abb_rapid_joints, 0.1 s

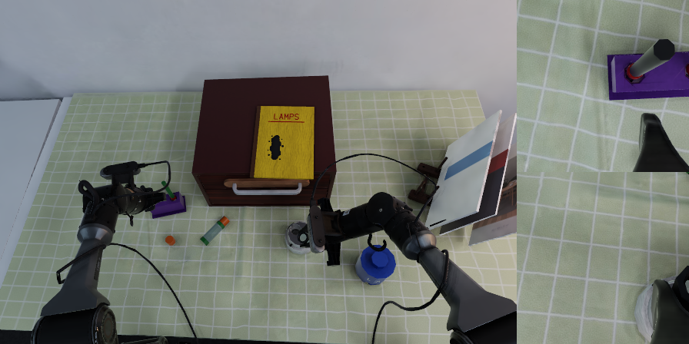R joints 23 89 -61 49 56 -105, 257 -38 163, 0 64 -77, 99 13 10, 24. L joints 11 86 -61 -3 46 0, 344 365 148, 40 7 -91, 20 -98 1, 30. Camera 3 -11 945, 47 10 -88, 7 -99 -8
T_ROB_R: MoveAbsJ [23.1,88.9,-60.7,48.6,56.2,-105.0], vmax, fine, tool0;
T_ROB_R: g_MoveTo 24.0;
T_ROB_L: MoveAbsJ [11.3,85.9,-61.1,-2.7,46.5,0.5], vmax, fine, tool0;
T_ROB_L: g_MoveTo 30.3;

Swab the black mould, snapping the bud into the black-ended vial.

T_ROB_R: g_MoveTo 0.0;
T_ROB_L: MoveAbsJ [12.3,88.0,-64.3,-2.1,47.9,0.5], vmax, fine, tool0;
T_ROB_L: g_MoveTo 29.7;
